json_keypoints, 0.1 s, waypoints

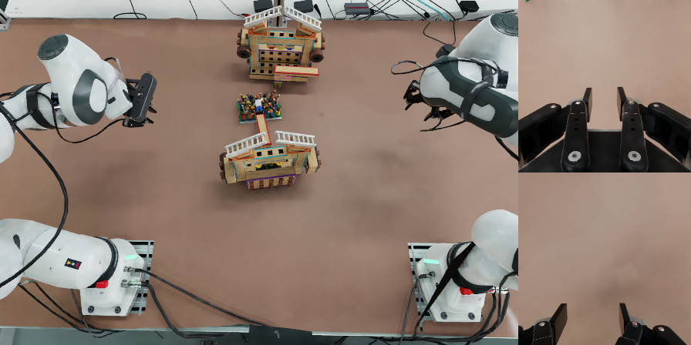R 431 -406 218, 5 1 -100, -57 -82 -4, 60. L 418 399 209, 10 -21 -97, -96 25 -16, 31. Camera -49 58 1044, 33 1 -95, 1 -100 -1
{"right": {"points": [424.9, -407.3, 337.9, 453.5, -373.2, 219.5, 407.7, -438.6, 216.6]}, "left": {"points": [405.2, 424.2, 325.2, 393.3, 404.9, 204.6, 442.0, 392.3, 212.6]}}

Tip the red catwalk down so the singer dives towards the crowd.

{"done": true}
